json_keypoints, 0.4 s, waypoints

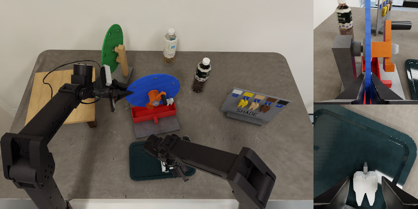R 214 -87 30, 12 -24 -96, -89 -45 1, 41. L 435 95 208, 21 -90 -37, -97 -22 0, 5. Camera 1 3 873, 50 -1 -87, 0 -100 1
{"right": {"points": [200.5, -58.4, 146.0, 241.6, -73.0, 30.1, 187.1, -100.8, 30.4]}, "left": {"points": [410.6, 203.8, 252.6, 423.1, 92.5, 207.7, 447.7, 98.1, 207.7]}}

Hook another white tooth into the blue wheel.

{"right": {"points": [200.8, -58.7, 145.2, 232.1, -78.0, 29.3, 197.1, -96.0, 29.6]}, "left": {"points": [410.5, 203.8, 252.4, 425.4, 93.1, 207.5, 444.9, 97.5, 207.4]}}
